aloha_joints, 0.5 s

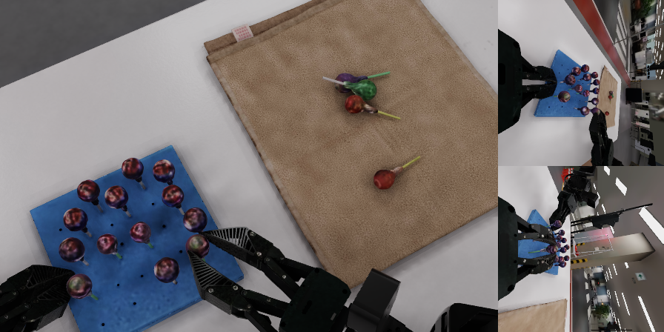R joints -9 -35 62 -95 -32 -26 -22, 434 -7 84, 86 50 -6, 48 -86 -17, 25. L joints -19 40 -27 -86 10 16 -53, 491 147 27, 28 -73 -62, -94 -34 -3, 0. Camera 236 38 745, 36 -19 -91, -46 -89 0
[-0.336, 0.704, -0.475, -1.509, 0.171, 0.281, -0.934, 0.00, -0.159, -0.611, 1.090, -1.652, -0.563, -0.447, -0.389, 0.26]

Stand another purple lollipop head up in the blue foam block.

[-0.328, 0.707, -0.487, -1.499, 0.162, 0.298, -0.931, 0.00, -0.147, -0.597, 1.097, -1.595, -0.555, -0.480, -0.375, 0.00]
